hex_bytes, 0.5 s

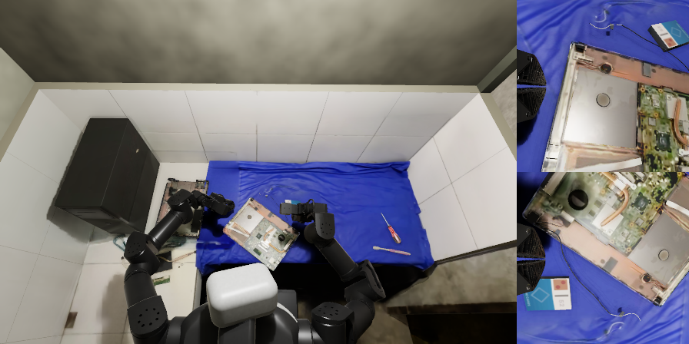R 166 1204 394, -23 95 21, 7 -20 98, 0. L -139 1278 468, 55 82 13, -39 40 -83, 0. Camera 1343, 0 88 47, 100 0 0

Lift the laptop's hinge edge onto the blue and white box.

88B4659A07C09589D1FFF800800800800800800FFF
